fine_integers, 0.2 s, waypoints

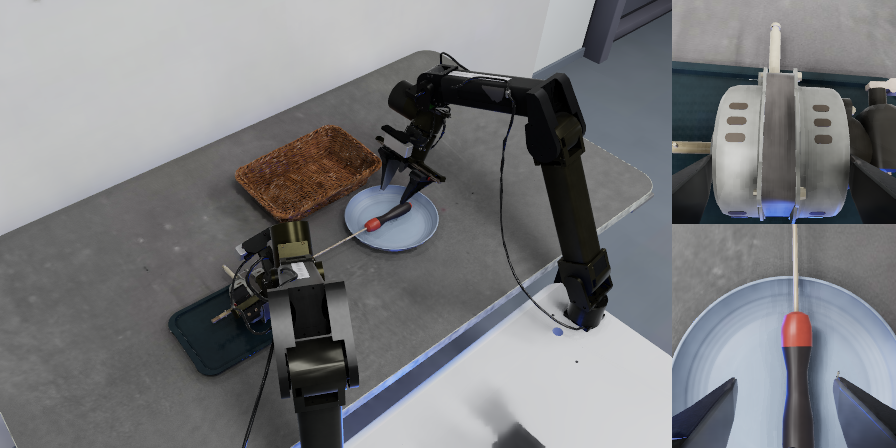R 398 -184 100, -1 50 -87, 100 3 1, 51. L 370 160 78, 65 2 -76, 4 -100 1, 71. Camera -310 533 996, 56 -45 -70, -63 -78 0
39814,-18439,10007,-18953,-19594,-5132,5083,36978,15964,7829,-29404,-626,-10882,7056

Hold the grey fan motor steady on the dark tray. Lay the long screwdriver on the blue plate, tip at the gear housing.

39814,-18434,10012,-18957,-19596,-5126,5182,36978,16030,7910,-29367,-744,-10962,8556
